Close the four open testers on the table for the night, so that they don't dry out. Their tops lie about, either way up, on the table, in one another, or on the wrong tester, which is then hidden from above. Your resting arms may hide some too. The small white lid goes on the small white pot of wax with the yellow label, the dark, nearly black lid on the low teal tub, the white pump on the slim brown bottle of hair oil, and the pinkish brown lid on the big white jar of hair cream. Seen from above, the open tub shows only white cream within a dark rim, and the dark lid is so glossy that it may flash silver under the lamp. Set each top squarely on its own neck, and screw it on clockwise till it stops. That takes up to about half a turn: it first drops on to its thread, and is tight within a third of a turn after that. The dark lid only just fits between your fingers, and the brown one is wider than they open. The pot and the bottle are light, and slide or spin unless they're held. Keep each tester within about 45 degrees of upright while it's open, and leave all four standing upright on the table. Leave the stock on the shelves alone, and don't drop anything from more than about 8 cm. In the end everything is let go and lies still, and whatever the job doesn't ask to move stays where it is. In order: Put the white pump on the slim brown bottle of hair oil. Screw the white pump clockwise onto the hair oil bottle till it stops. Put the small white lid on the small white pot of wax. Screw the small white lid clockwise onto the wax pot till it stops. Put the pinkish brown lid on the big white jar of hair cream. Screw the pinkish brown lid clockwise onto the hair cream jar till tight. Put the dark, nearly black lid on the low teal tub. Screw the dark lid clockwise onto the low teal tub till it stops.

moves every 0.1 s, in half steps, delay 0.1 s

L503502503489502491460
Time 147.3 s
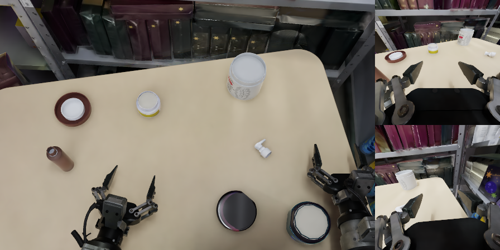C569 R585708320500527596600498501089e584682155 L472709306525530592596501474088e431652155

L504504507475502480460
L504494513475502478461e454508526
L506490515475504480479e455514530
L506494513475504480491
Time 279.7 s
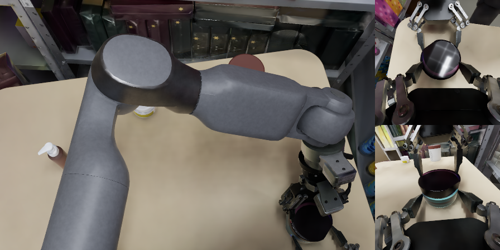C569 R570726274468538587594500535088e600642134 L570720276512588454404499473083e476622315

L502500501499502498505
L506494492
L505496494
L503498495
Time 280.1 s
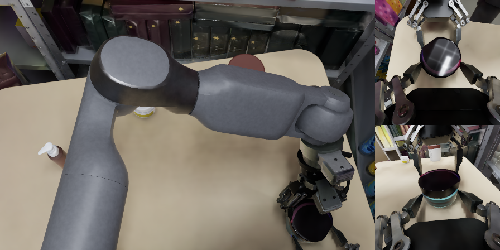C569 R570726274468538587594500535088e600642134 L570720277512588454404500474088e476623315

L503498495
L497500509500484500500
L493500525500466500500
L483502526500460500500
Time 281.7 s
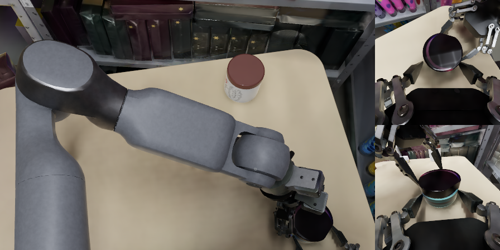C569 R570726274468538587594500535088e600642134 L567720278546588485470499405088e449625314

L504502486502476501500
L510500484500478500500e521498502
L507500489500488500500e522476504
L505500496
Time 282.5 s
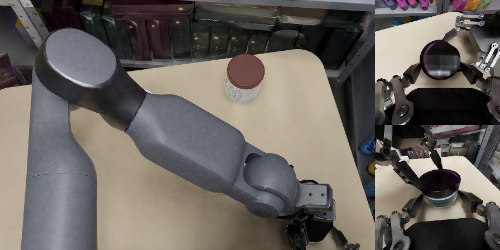C569 R570726274468538587594500535088e600642134 L571720276547588493485500401088e457619316

L497502503
hold
hold
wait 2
L498502501500500500481
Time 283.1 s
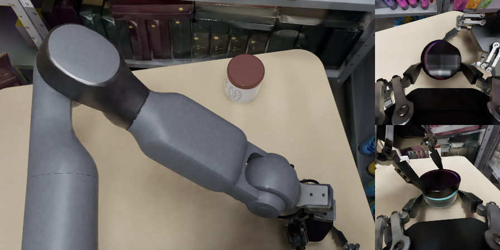C569 R570726274468538587594500535088e600642134 L571720276547588493485500401088e459617316

L498502501500500500481
L500500500500500500485
L500500500498500501487
L500500500500500500487
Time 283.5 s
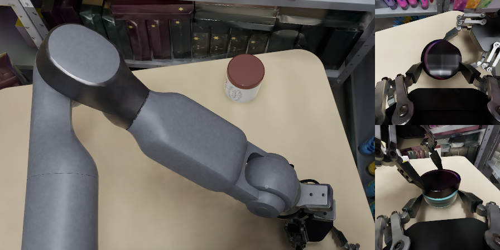C569 R570726274468538587594500535088e600642134 L570720276547588493485500401083e459616316

L500500500500500500487
L500500500500516500490
L502500499500532500490
L502500501498538501490e530436495
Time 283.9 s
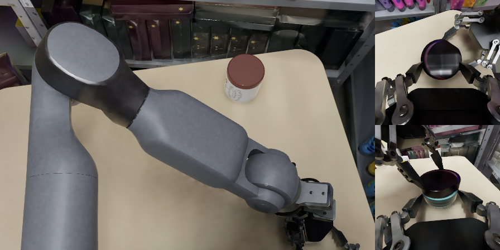C569 R570726274468538587594500535088e600642134 L570720276546588489476501403083e459614316

L502500501500538500490e538436495
L501502502500540500490
L502500501500538500490
L502500501500538500490
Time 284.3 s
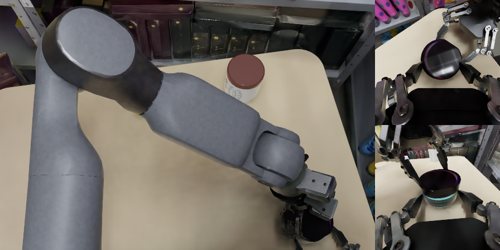C569 R570726274468538587594500534088e600642134 L571720276542588476450500413083e465605315

L502500501500540500490
L502500501500538500490e518522503
R499494502 L502500501501538502490e512536505
R499492502501502502494 L506500498498536501490
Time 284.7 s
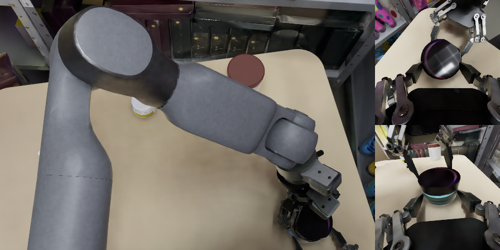C569 R570727273468539587594500535085e600642134 L570720276533588466427501432083e470604314

R499492504501502502495 L508500498498538501490
R499492504502500501495 L505500496498540501490e527532500
R499492504502500499506 L503500497500540500490e516554504
R499496504 L507500494498536499490
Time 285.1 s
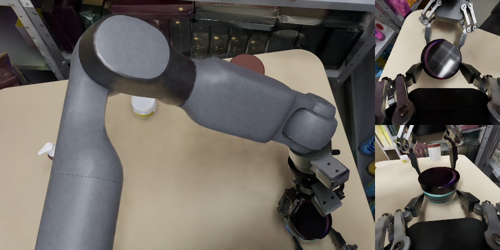C569 R570726273468539587594500534082e600642134 L570720277521589459411500455083e475609315

R499496502 L508500491496538499490
L509500489496522499490e504576499
L511500486495504497490
L507502488
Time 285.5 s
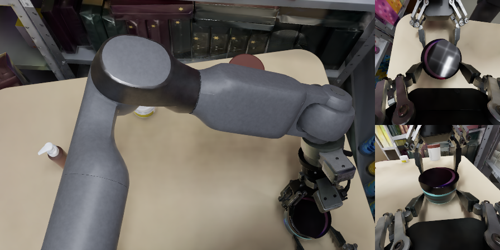C569 R570726273469539587594500534082e600642134 L570720278512589455404499474083e476622315

L506500486
L506500486
L504500486
L505500488
L507500488
L506500486
L504500486
L505500488
L505500488
L504500486
L504500493
R500500500 L503500497
R500500500501500502514 L503500497498500499514
R498500501501498502507 L503500495498500499507
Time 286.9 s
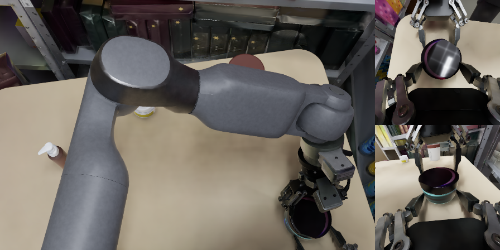C569 R570726273469538587594500534082e600642134 L570720278512588454403500474083e476623315

R500500500500498500505 L503500495500500500505
R504504499
R504504499
R506504498
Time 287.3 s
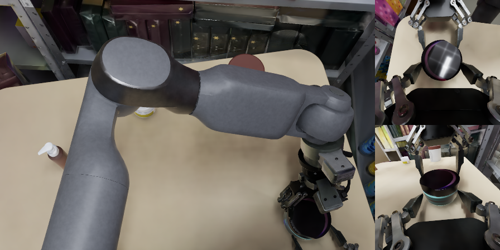C569 R569725274468538587594501534087e600642134 L570720277512588454404500474088e476623315

R504504499
R509490481 L498482521
R514474462502500499500 L494466542500498500500
R511448467511500503500 L493442552499486498500e464478505
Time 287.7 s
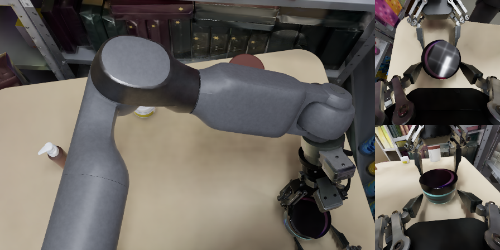C569 R571724271468537587594500534087e600639134 L570718279512588454403499474088e475622315

R508432479519500507500 L491426547499480498500
R505458488512502505500 L494436529500484500500
R502490493 L496456516502490499500
L494472508500494500500
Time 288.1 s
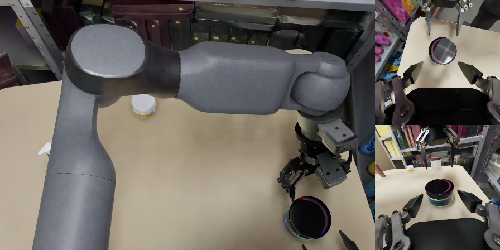C569 R572714268467529590594500534087e599631131 L569705287517588456407500463088e468616316

L496476507500494500500
L498480507
L498484507500496500500
Re484506494 L498486507500494500500
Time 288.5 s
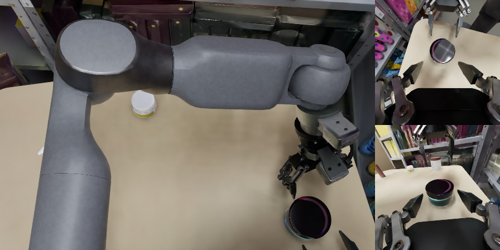C569 R572714268467529590594500534087e599631131 L568702288519588456408500461088e466614316

Re484506494 L496484507
L498484507499496498500
L497488505
L499494502
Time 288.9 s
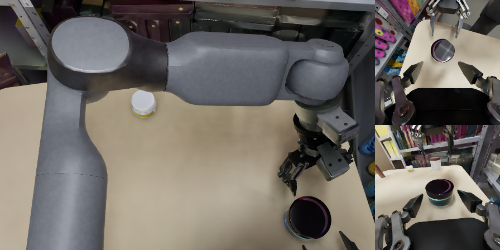C569 R572714268468529590594500534087e597631131 L568699289520588457409500458088e465613316

hold
hold
hold
hold
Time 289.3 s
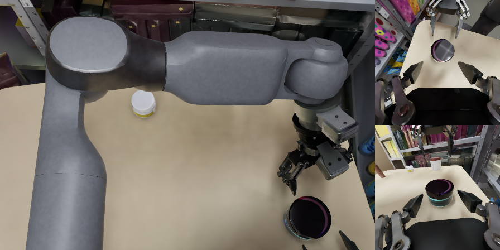C569 R572714268468529590594500534087e597631131 L568699289521588457409500458088e464613316

hold
hold
hold
hold
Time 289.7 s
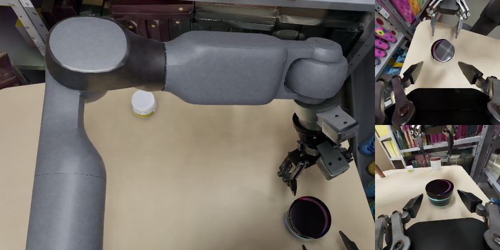C569 R572714268468529590594500534087e597631131 L568699289521588457409500458088e464613316

hold
hold
hold
hold
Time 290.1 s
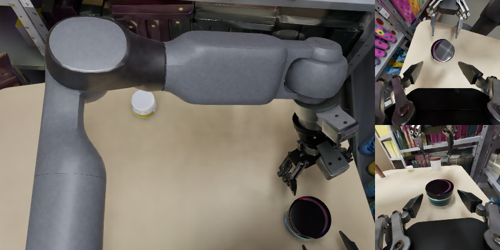C569 R572714268468529590594500534087e597631131 L568699289521588457409500458088e464613316

hold
hold
hold
hold
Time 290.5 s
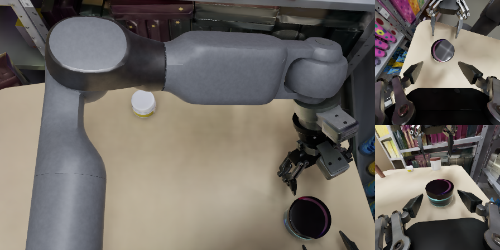C569 R572714268468529590594500534087e597631131 L568699289521588457409500458088e464613316

done
